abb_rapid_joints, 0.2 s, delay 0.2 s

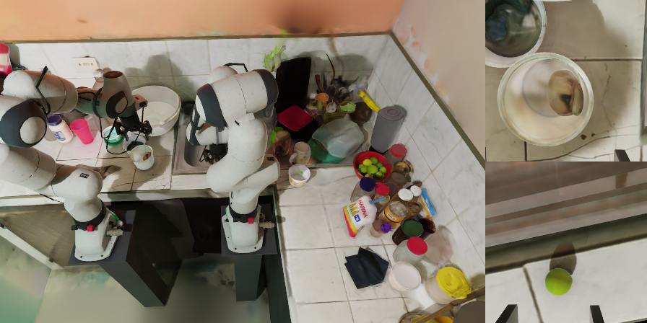R joints 10 -12 11 -172 16 150 18, 256 -200 74, -16 3 -99, -21 -98 0, 54. L joints -12 -21 -11 -157 -6 135 -18, 347 163 190, -1 0 -100, 0 -100 0, 88. Camera -599 -267 1189, 62 -3 -78, -5 -100 0
T_ROB_R: MoveAbsJ [10.1,-12.1,11.0,-171.6,15.9,150.5,18.3], vmax, fine, tool0;
T_ROB_R: g_MoveTo 53.8;
T_ROB_L: MoveAbsJ [-12.5,-21.0,-10.8,-157.1,-5.9,135.4,-18.3], vmax, fine, tool0;
T_ROB_L: g_MoveTo 87.8;

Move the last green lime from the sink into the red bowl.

T_ROB_R: MoveAbsJ [10.8,-4.9,10.5,-171.1,17.5,157.4,16.6], vmax, fine, tool0;
T_ROB_R: g_MoveTo 54.1;
T_ROB_L: g_MoveTo 87.5;
